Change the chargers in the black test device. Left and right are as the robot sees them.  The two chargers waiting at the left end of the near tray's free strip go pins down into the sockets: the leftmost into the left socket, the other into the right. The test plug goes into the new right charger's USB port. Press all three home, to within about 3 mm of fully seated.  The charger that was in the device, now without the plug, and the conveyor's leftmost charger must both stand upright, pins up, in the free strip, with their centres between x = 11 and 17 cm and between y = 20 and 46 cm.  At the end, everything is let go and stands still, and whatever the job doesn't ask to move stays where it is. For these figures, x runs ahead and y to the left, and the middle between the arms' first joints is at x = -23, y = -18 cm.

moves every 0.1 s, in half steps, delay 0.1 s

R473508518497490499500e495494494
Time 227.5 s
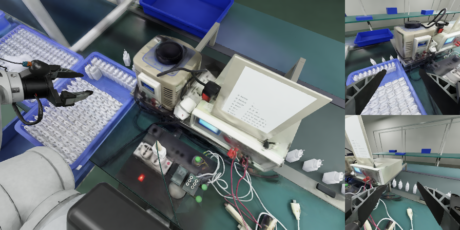C566 R602624230515525596599501484082e519636153 L432625334566558547557500418082e388627235

R399526558494464496500e481482480
R312538589494438496500e467466465
R261536585496426502500e459454458
R269518559503432505500e464454462
R339502530505454506500e474468475
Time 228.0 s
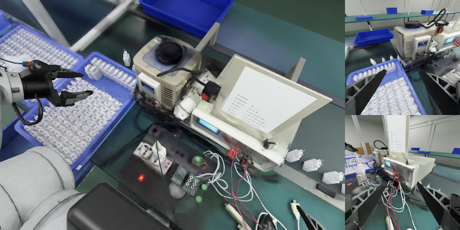C566 R558630247468527591594499533082e514630148 L432625334566558547557500418082e388627235

R431500509502482504500e488486490
R485500501
hold
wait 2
R496498506503498501500e505502502
R488496521505494502500e518510505
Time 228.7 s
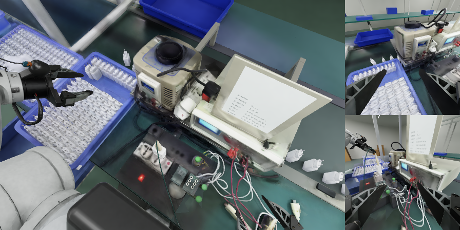C566 R549630248460525588591501541082e513628146 L432625334566558547557500418082e388627235

R476492543508488503500e536518509
R463488560511482504500e554524514
R449484569512476505500e568528520
R435486572511472504500e578528527
R423488571508470503500e586524529
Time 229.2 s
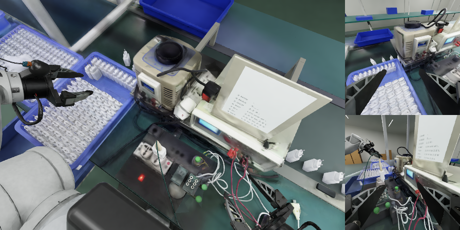C566 R538627263445517582583499556082e525632150 L432625334566558547557500418082e388627235

R412494565505468502500e590518534
R406504555502466499500e591512536
R407514541496468497500e587506538
R413522527493472495500e581498534
R420530514492474493500e572490529
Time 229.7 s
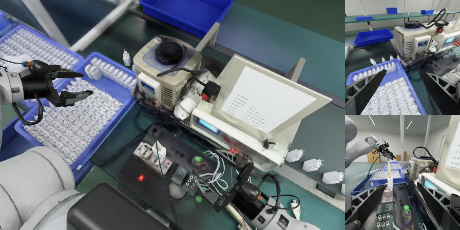C566 R516629276425518564565498576082e546635158 L432625334566558547557500418082e388627235

R433536504492478493500e563486525
R448536499492484493500e550486520
R464530495492488493500e537488516
R480518496494494496500e522492509
R494508501e509496505
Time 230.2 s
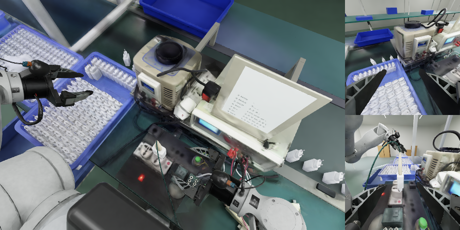C566 R504636276419526553555500584082e558632163 L432625334566558547557500418082e388627235

hold
hold
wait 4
R494506505e499506507
R473520522e493520521
R444532541e486534540
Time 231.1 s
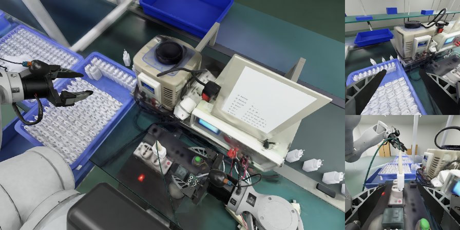C566 R501639278419527553555500584082e558634165 L432625334566558547557500418082e388627235

R424534546e482540551
R420528537e484534550
R442516522e488522535
R472506507e494510516
R495500503
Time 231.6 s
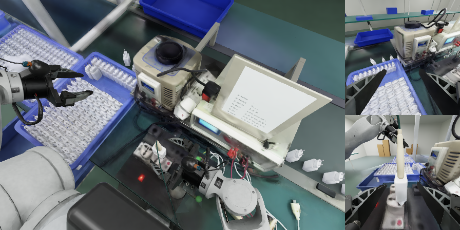C566 R487645286419526553554500584082e555640174 L432625334566558547557500418082e388627235

hold
hold
hold
R500498500502498499460
R500498500500498500460
R498500501500500500460
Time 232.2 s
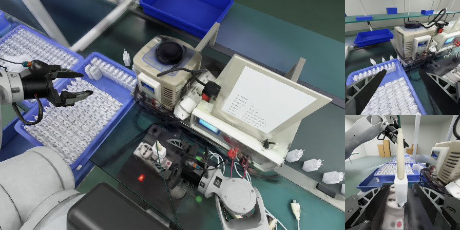C566 R487645286419526552554500584048e555640174 L432625334566558547557500418082e388627235

R497500499500500500460
R499500498500500500465
R500500500500500500478
R500500500500500500478
R500500500500500500478
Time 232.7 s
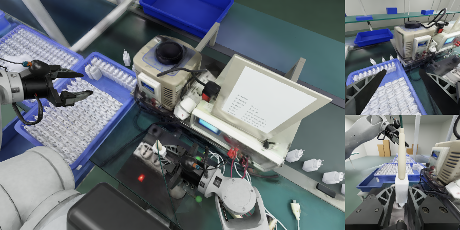C566 R487645286419526552554500584023e555641175 L432625334566558547557500418082e388627235

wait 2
R500488500
R500476500
R500464500
R498456501
R498462501
R500478500
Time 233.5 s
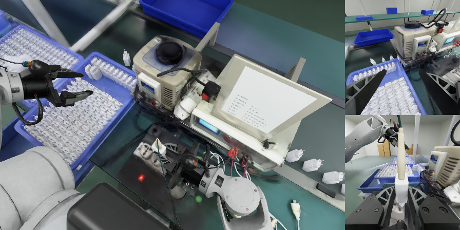C566 R487639286419527552554501584024e556641176 L432625334566558547557500418082e388627235

R500490500
hold
hold
R494490505503500505490e498504505
R479468517504502518490e489510510
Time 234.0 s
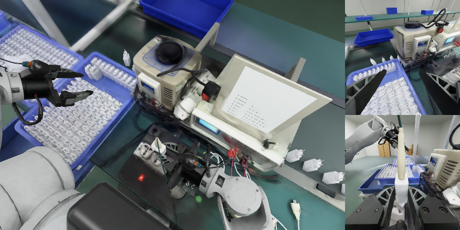C566 R486637286418525552554501584024e555642177 L432625334566558547557500418082e388627235

R465442533504506536490e476518519
R458420545505510551490e464526526
R458406556502514564490e455528531
R466402563495518572490e449528536
R475410568487518573490e444528541
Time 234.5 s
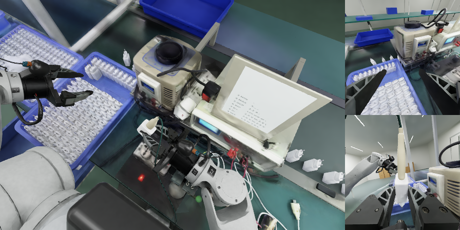C566 R478615299424483563557528577024e546647183 L432625334566558547557500418082e388627235

R480426568480514574490e443524543
R481446567476512570490e445520542
R481470561471508559490e449514541
R477486549471502550490e457510534
R477496536477500536490e466506526
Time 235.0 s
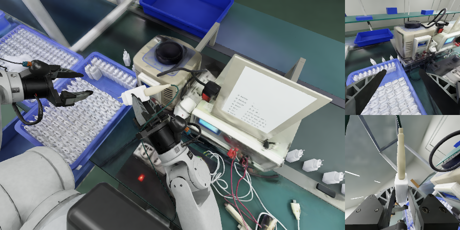C566 R474602316450461577534573559024e534652192 L432625334566558547557500418082e388627235

R481502520485500520490e479504517
R491500509495500507490e493502508
hold
hold
hold
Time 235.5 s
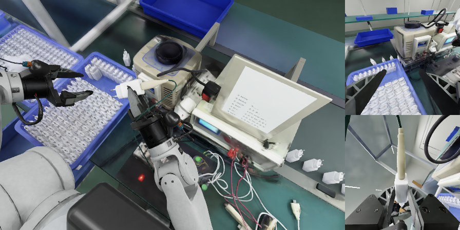C566 R472602318453462579527579554024e530652195 L432625334566558547557500418082e388627235

hold
L505502497499502498500e502500499
L520506490496506493500e502500495
L539510479495510485500e504500489
L554512469491514478500e507502483
L567512460488518470500e508502480
L577508453487518464500e510502475
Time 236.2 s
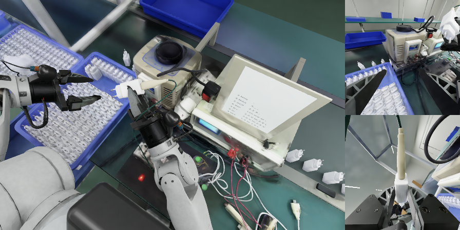C566 R471602318453462579527579554024e530652195 L444626328580548536547487413082e389627232

L579500448483516457500e514500469
L581490443481516452500e514500469
L576478445479514448500e515498466
L567468450476510443500e516498465
L556460459475504439500e517498463
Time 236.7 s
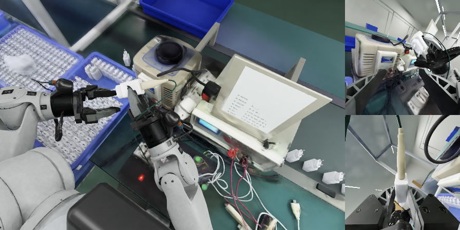C566 R471602318453462579527579554024e530652195 L464620315598510519521456413082e392627225

L541456471472500438500e519496462
L526456481470498439500e518494464
L512460492467494442500e518494464
L502468504465490446500e520492464
L494476510467488450500e519492466
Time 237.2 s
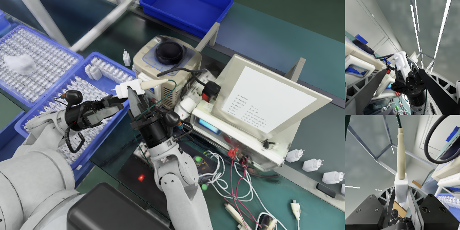C566 R471602318453462579527579554024e530652195 L470608312589462527492430429082e397626217

L488484512469488455500e517492472
L485492514471490463500e515492475
L485498514476492469500e513494480
L487502511483492479500e509496487
L495506507489496487500e505496491
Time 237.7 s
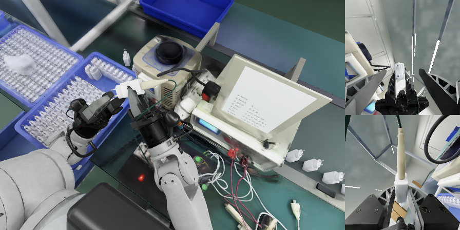C566 R471602318453462579527579554024e530652195 L466605315570445545474421444082e400625211

L497504504496498495500e503498496
L498502501
hold
hold
hold
L499500503500500500460
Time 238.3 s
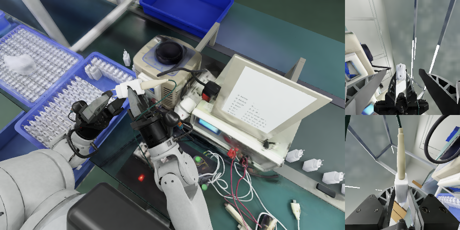C566 R471602318453462579527579554024e530652195 L466606316569444546472421445082e401624211

L500500504500500500460
L498498505500500500460
L499500503500500500460
L501500502500500500463
L501500502500500500480
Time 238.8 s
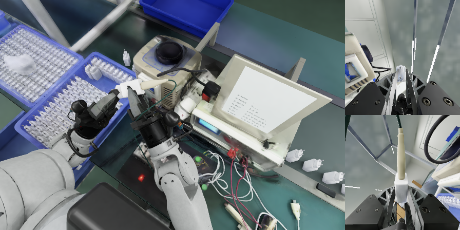C566 R471602318453462579527579555024e530652195 L465606316568444547473421445014e401624211

L500500500500502500486
L500500500500502500486
L502500499500500500486
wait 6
R500500500500500500516
R500500500500500500516
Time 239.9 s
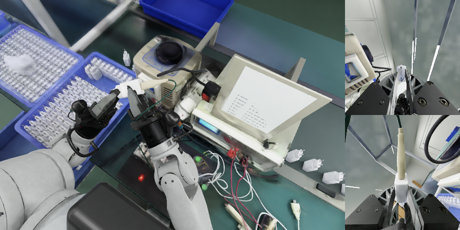C566 R471602318453462579527579555025e530652195 L465606316569444547473421445014e401625211

R500500500500500500513
hold
hold
hold
R525492501e513498498
